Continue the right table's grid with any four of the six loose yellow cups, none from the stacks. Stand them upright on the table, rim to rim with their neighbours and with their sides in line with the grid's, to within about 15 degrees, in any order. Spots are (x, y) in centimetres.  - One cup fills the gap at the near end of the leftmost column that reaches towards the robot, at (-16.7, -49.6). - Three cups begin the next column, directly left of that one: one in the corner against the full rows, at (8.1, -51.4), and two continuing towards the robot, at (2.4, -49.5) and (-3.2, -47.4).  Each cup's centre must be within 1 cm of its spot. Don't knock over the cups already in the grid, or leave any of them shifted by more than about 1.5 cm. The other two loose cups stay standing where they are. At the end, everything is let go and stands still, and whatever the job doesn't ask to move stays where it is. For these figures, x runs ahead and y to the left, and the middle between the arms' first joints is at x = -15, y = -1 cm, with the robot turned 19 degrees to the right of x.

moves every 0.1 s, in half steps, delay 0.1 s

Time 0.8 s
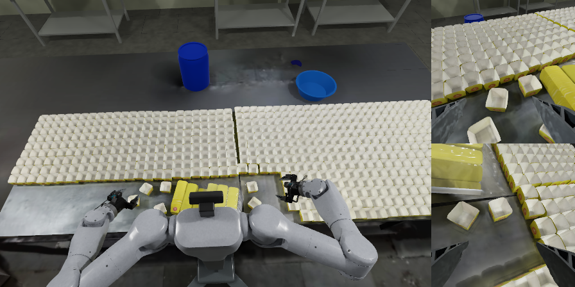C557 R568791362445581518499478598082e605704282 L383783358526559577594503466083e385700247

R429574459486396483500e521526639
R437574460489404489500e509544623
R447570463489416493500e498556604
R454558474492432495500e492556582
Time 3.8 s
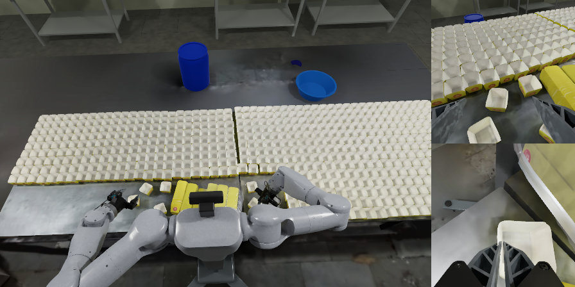C557 R550810348460585467424489565001e606717311 L383783358526559577594503466083e385700247

R505474509
R502496502
hold
hold
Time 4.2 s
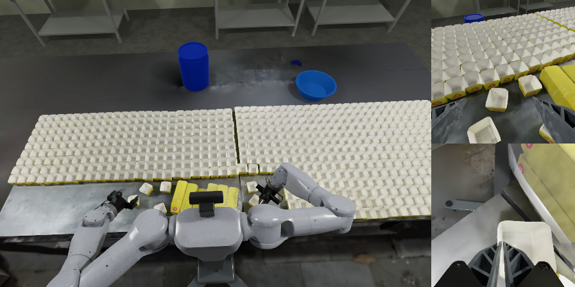C557 R550808348460586468425489565001e607714308 L383783358526559577594503466083e385700247

R500496500500504500500e500496496
R502492498498516502500e503484484
R507486495498534504500e507470467
R514480497500552504500e507454444
R526476498500568504500e505444426
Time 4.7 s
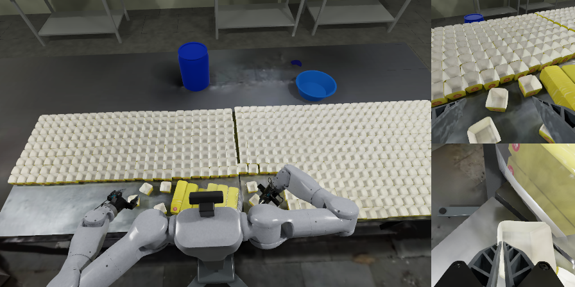C557 R551805348449584481447487584001e607708300 L383783358526559577594503466083e385700247

R540476504500582504500e498442409
R555476511502594502500e490442395
R573476515504604500500e477446381
R592480508506610499500e464454372
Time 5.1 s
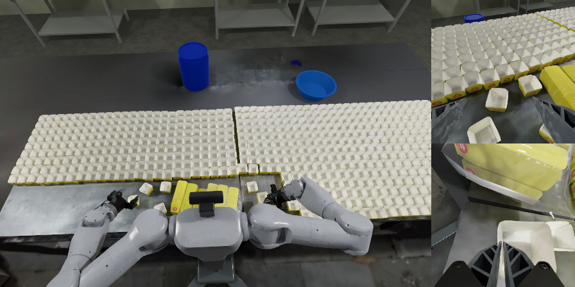C557 R562801351447583520514485598001e604698280 L383783358526559577594503466083e385700247

R607484496506614497500e450464369
R615490476504614498500e438478372
R611498454500610498500e429490377
R596508437498604500500e422502388
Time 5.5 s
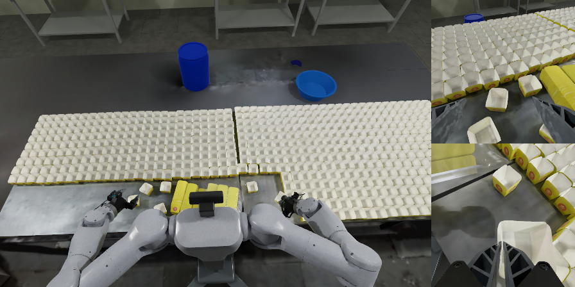C557 R584801345480583552580483558001e593694257 L383783358526559577594503466083e385700247

R571514426496594504500e421510402
R549518422493580505500e425516419
R529516430495564506500e433516438
R513514447495546506500e448514455
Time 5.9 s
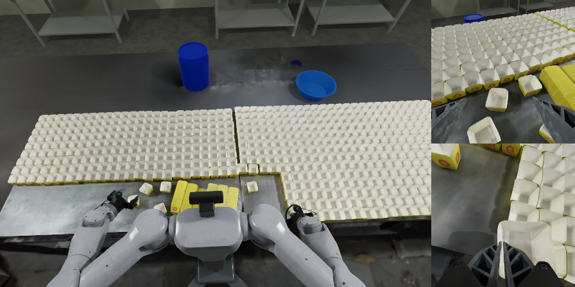C557 R593805331505586551599487511001e581696243 L383783358526559577594503466083e385700247

R503510468498528504500e468510473
R501502490500510502500e485506489
hold
hold
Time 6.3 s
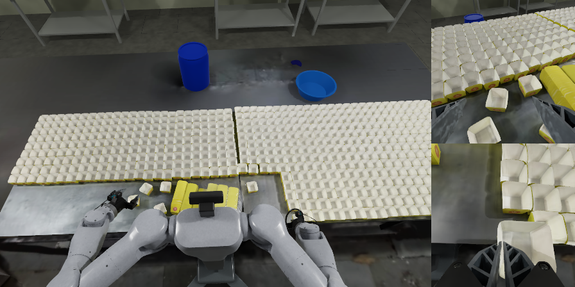C557 R593806328508586550599489503001e576697239 L383783358526559577594503466083e385700247

hold
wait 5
R501510508
R503520514
R502524518502500500500
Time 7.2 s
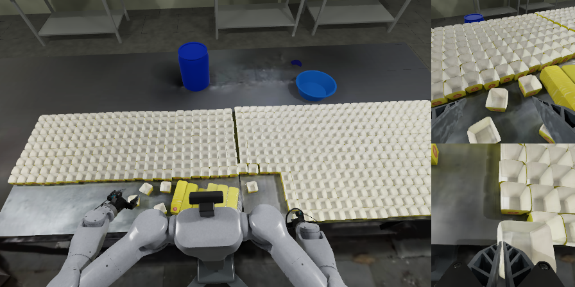C557 R594807329508586550599489503001e578699240 L383783358526559577594503466083e385700247

R502524518
R502524520
R502524522
R502524520
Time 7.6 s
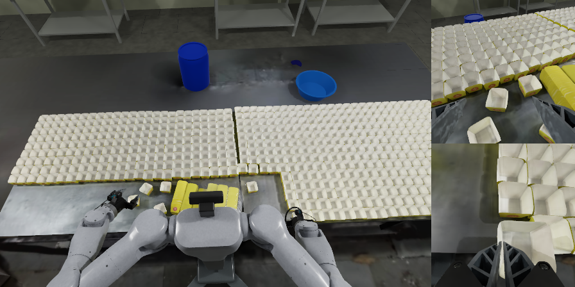C557 R595812333509586551599488503001e582704242 L383783358526559577594503466083e385700247

R501520516
R501522512
R501526510
R501528512
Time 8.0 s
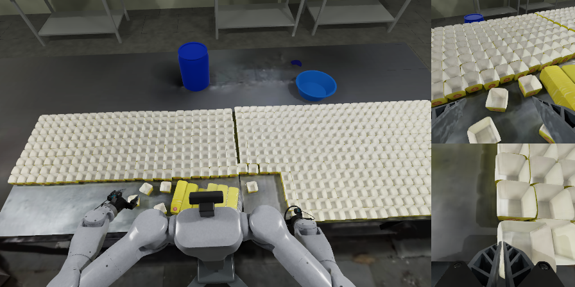C557 R596817335509586550599489502001e584708245 L383783358526559577594503466083e385700247

R499528514
R499522512
R499512506502500500522
R500502504502502498522
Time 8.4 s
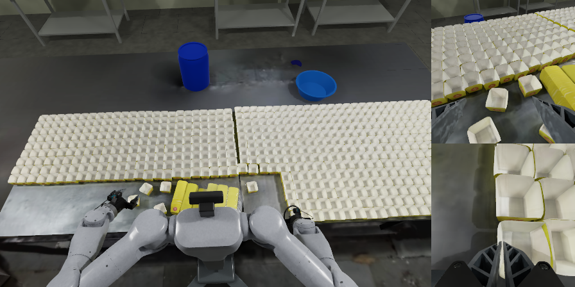C557 R596821337508586551599489502007e586711247 L383783358526559577594503466083e385700247

R498500500500502500515
R496500502
hold
hold
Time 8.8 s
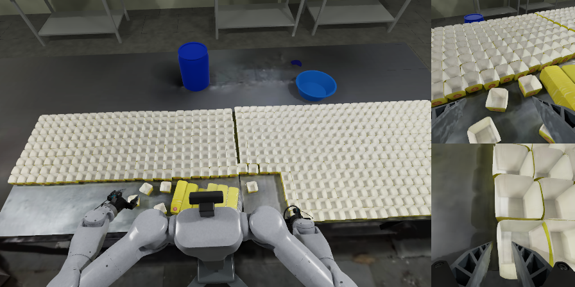C557 R596820336509585551599489502022e585709245 L383783358526559577594503466083e385700247

hold
R494470481
R491438463
R465430493498484498500
R440434537498468498500
R452460538500474500500
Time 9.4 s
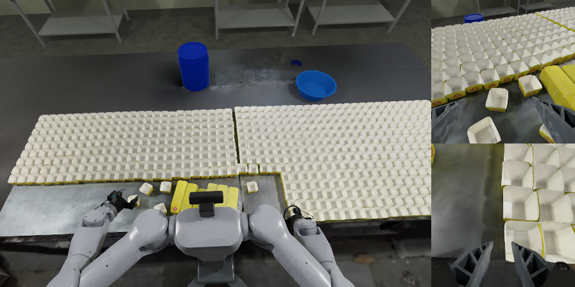C557 R589808337504586551599489512022e583704243 L383783358526559577594503466083e385700247

R485488513500490500500
hold
hold
hold
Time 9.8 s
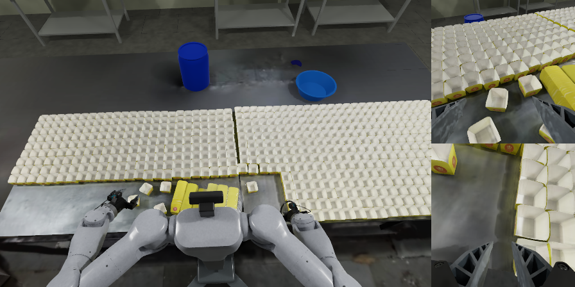C557 R587807339501586551598489516022e585702246 L383783358526559577594503466083e385700247

hold
R495500506502496500500e504502504
R484504523504486502500e519508516
R466508547508472505500e537518536
R447510569509458509500e555526557
R432512580511444509500e565530578
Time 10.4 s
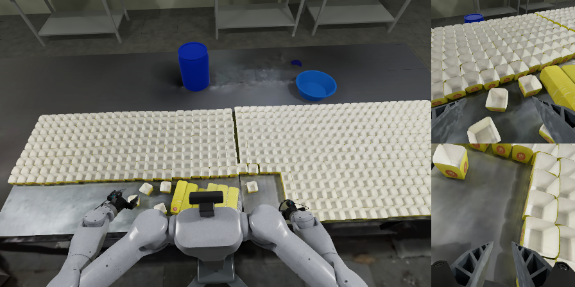C557 R581808346488583554594491533022e591705253 L383783358526559577594503466083e385700247

R422510585511434507500e567532599
R412508582509426507500e566530615
R411506576510420505500e558526630
R416504566508416499500e547518639
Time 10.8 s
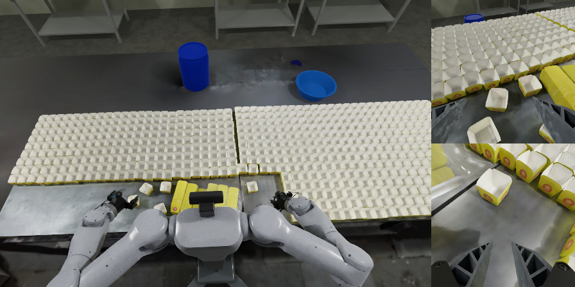C557 R564810361458578546566492575022e602710273 L383783358526559577594503466083e385700247

R425504553505416494500e533510644
R440500545503418490500e519502640
R456500538501424486500e506496631
R471498535501432484500e495492616
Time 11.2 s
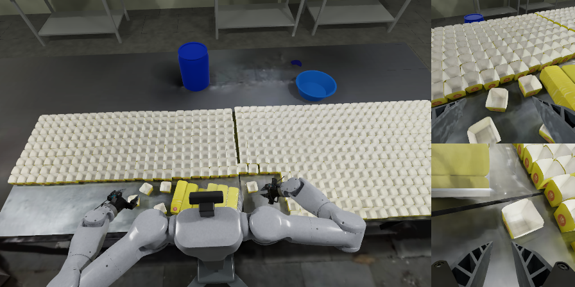C557 R553810370444581518514488598022e607711298 L383783358526559577594503466083e385700247

R482502522499444486500e489490595
R492498519499460488500e489488571
R498492522503476490500e492490543
R497494512502490496500e496496518
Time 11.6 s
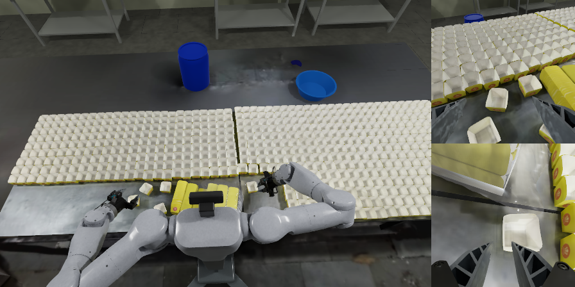C557 R551810373449586501483489598022e606709313 L383783358526559577594503466083e385700247

hold
hold
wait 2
R494512499
R490522497
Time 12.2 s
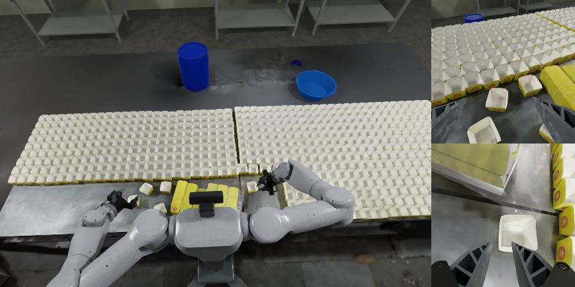C557 R550811374449586501482488598022e606709316 L383783358526559577594503466083e385700247

R487528493500502500500
R487528491
R493520491
R490520495
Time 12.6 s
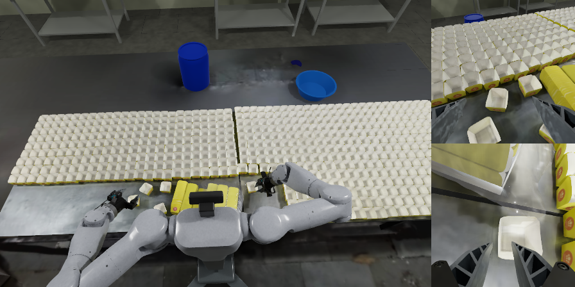C557 R548815373449586502483488598022e605710319 L383783358526559577594503466083e385700247

R488524499
R484528497
R484526497
R488518495
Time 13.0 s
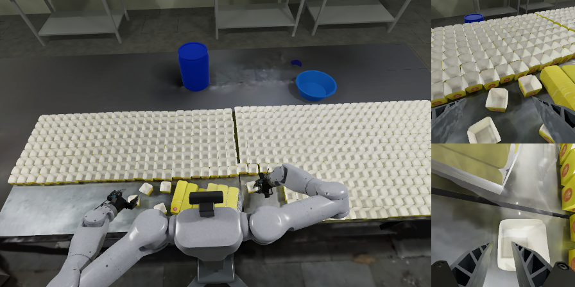C557 R545819373449586502483488598022e604710321 L383783358526559577594503466083e385700247

R494510495498500500478
R500504498498502500478
R500502498500502500491
R500502498
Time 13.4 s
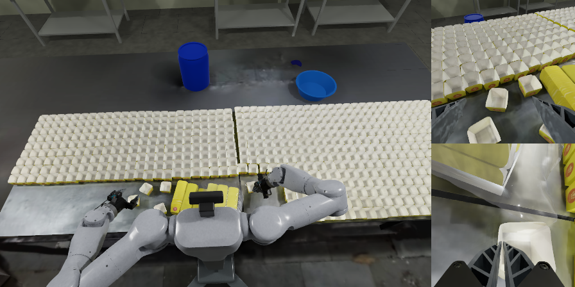C557 R545820373449586502484488598001e603710322 L383783358526559577594503466083e385700247

hold
hold
R500454498
R500404498
R499422512
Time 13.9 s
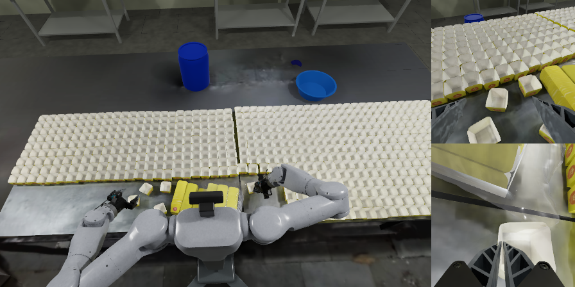C557 R545812371449586499483491598001e604710319 L383783358526559577594503466083e385700247

R499468514
hold
hold
hold
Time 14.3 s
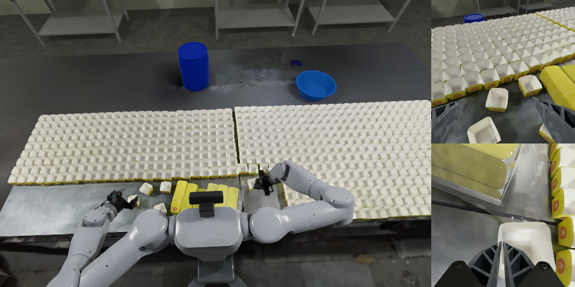C557 R545808373449586502486489598001e606709312 L383783358526559577594503466083e385700247

R512490505500516500500
R521482512500532500500
R525486514500540500500
R525492514502540500500
R523496512502538502500
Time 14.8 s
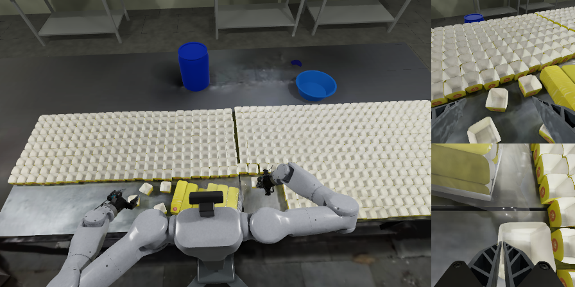C557 R550806375452586516512489599001e607710305 L383783358526559577594503466083e385700247

R523498514500540502500
R525498514500540500500
R525498512502538500500
R525498512502538502500
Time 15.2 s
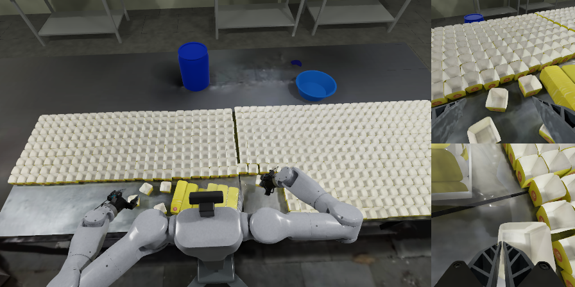C557 R555806378457586528536488593001e608711299 L383783358526559577594503466083e385700247

R525498510500540502500
R525500510500540500500
R525500510500538500500
R525500510500538502500
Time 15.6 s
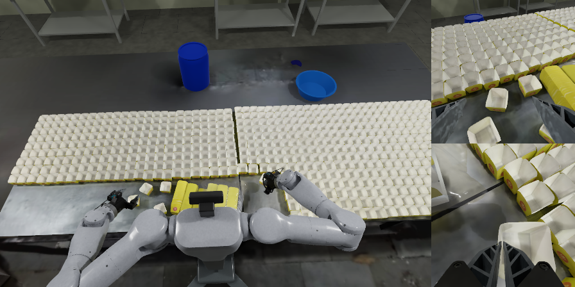C557 R561806381468586540564488576001e608713293 L383783358526559577594503466083e385700247

R525498510500538500500
R514500505500522500500
R510498505500520502500
R517500510500528500500
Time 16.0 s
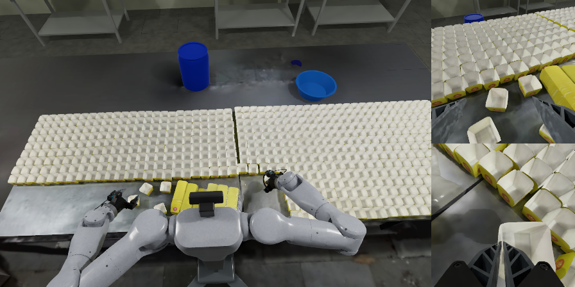C557 R564806383475586545576489564001e607713291 L383783358526559577594503466083e385700247

R513500507500522500500
R512500505500520500500
R515500507500524500500
R513500507500524500500
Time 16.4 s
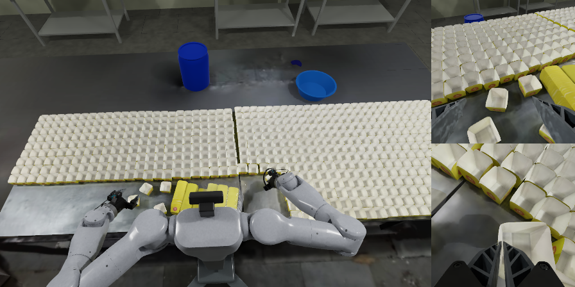C557 R568806384485586549587488547001e607714290 L383783358526559577594503466083e385700247

R508498505500514500500
R506498503500512500500
R510500505500516500500
R510500505500516500500
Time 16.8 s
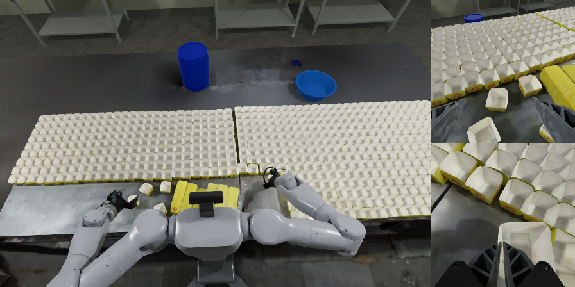C557 R570806385491586550592488537001e607714291 L383783358526559577594503466083e385700247

R508500505500514500500
R506500505500512500500
R506500505502512500500
R506498505502512500500
